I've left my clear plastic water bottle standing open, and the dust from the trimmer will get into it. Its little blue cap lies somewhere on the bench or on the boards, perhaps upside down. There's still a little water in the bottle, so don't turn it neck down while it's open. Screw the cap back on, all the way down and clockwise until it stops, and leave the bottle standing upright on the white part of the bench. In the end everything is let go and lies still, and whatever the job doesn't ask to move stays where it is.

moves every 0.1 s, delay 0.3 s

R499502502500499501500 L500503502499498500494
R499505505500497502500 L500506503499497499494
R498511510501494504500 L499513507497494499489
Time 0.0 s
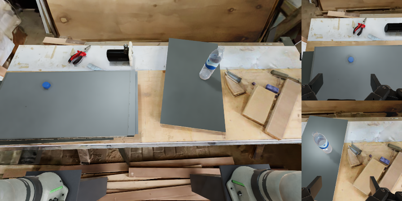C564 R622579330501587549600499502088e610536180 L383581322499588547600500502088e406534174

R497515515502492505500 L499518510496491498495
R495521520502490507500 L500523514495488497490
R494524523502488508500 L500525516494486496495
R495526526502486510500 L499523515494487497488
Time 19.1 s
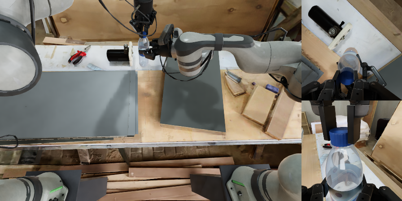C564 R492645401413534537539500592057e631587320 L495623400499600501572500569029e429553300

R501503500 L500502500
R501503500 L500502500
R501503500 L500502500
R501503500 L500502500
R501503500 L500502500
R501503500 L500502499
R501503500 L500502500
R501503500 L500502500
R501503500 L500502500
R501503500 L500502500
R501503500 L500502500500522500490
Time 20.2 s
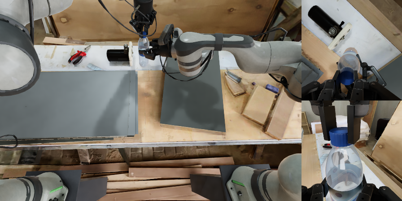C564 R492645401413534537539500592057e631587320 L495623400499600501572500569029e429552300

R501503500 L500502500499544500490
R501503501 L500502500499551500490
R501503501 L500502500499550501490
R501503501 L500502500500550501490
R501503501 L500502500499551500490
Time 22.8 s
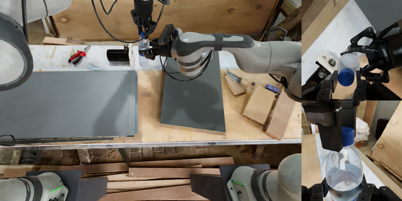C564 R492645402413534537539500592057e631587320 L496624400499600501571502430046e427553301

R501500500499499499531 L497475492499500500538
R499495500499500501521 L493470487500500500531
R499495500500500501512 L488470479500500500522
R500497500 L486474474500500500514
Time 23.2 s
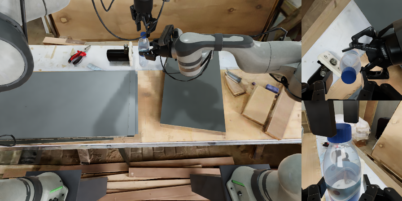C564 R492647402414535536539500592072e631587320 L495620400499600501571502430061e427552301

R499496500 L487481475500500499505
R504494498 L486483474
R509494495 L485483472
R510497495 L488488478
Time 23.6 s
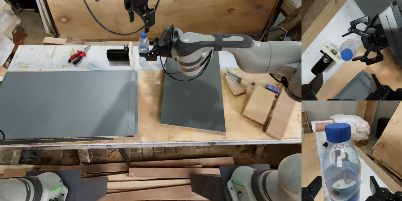C564 R492646402413535536539500592088e631587320 L491608392498600501571502429088e421540295

R518492491 L492492485
R525488488 L495496490
R523489489 L497497493
R523486488 L498496496
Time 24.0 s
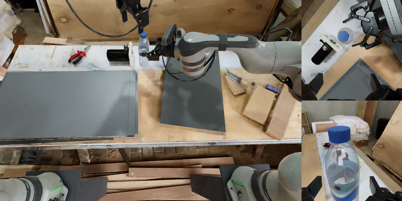C564 R495645401413534536539501592088e635586318 L485602382499600502571502430088e415529286

R520484489
R524480487
R519486490
R512490492
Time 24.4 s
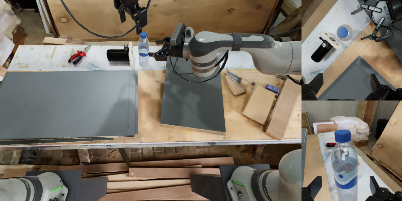C564 R505639396413534536539500592088e644582314 L484601380499600502571502430088e414526283

R507490495
R509487495
R511488494
R508492494
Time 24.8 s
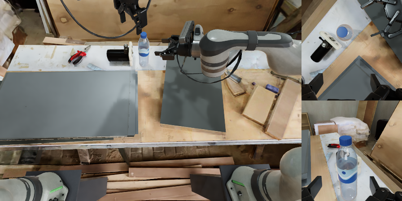C564 R512634394413534536539500592088e651577310 L484601380499600501571502430088e414526283

R505494496
R504495497
R505494497
R505494496
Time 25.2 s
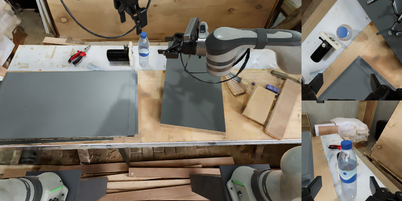C564 R515630392413534536539500592088e654574308 L484601380499600501571501430088e414526283

R505494496
R503496497
R501498498
hold
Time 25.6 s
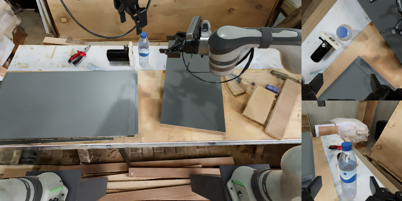C564 R517628391413534536539500592088e655572307 L484601380499600501571501430088e414526283

hold
hold
hold
hold
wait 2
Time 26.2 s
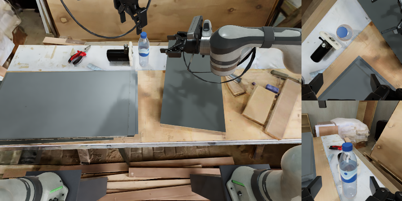C564 R517628391413534536539500592088e655571306 L484601380499600501571501430088e414526283

hold
hold
hold
hold
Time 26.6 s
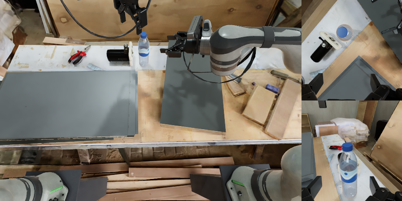C564 R517628391413534536539500592088e655571306 L484601380499600501571501430088e414526283

hold
hold
hold
hold
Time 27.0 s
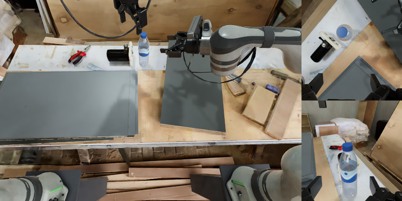C564 R517628391413534536539500592088e655571306 L484601380499600501571501430088e414526283

hold
hold
hold
hold
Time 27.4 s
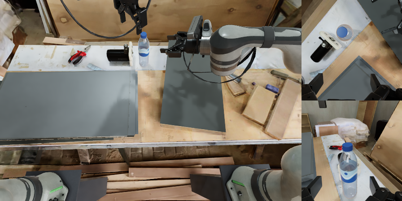C564 R517628391413534536539500592088e655571306 L484601380499600501571501430088e414526283

done
